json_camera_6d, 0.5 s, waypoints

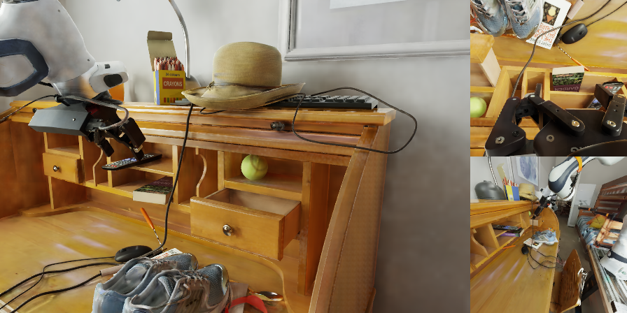R -247 0 716, 22 73 65, -90 -11 42, 86. Camera 452, 1 -98 -20
{"arm": {"position": [-0.247, 0.000, 0.716], "rotation": [-0.373, 0.680, -0.631, -0.902, -0.106, 0.419], "gripper": 0.086}}

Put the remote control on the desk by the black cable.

{"arm": {"position": [-0.339, -0.046, 0.817], "rotation": [-0.379, 0.614, -0.692, -0.909, -0.106, 0.404], "gripper": 0.085}}
